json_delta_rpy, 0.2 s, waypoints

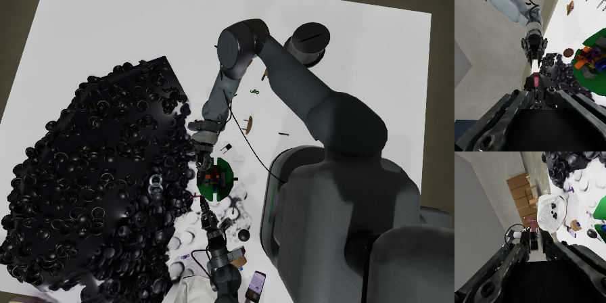R 348 -48 326, 1 100 -1, -26 0 -96, 18. L 328 5 332, 47 -87 -13, -28 -1 -96, 11. Camera 246 -89 1187, 2 -12 -99, -99 -16 0

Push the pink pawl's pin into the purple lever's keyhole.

{"right": {"position": {"x": -0.2, "y": -5.7, "z": 0.0}, "rotation": {"roll": 0.0, "pitch": 0.0, "yaw": -0.1}}, "left": {"position": {"x": -0.1, "y": 0.0, "z": 0.0}, "rotation": {"roll": -0.1, "pitch": -0.1, "yaw": 0.0}, "grip": 0.00}}
